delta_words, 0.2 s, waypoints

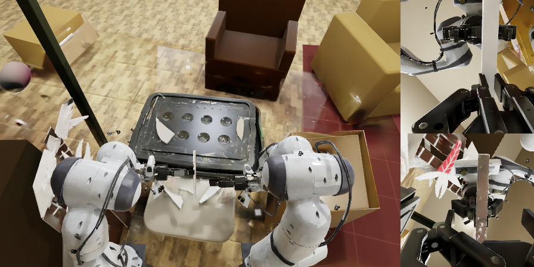R 34 1003 404, -100 1 -1, 0 -88 -48, 88. L -46 980 446, 100 0 1, 0 87 49, 15. Camera 1177, -1 83 56, 100 1 0

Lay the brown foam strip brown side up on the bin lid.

R left 7 tipaway 0 close 40 L right 0 tipaway 0 close 15
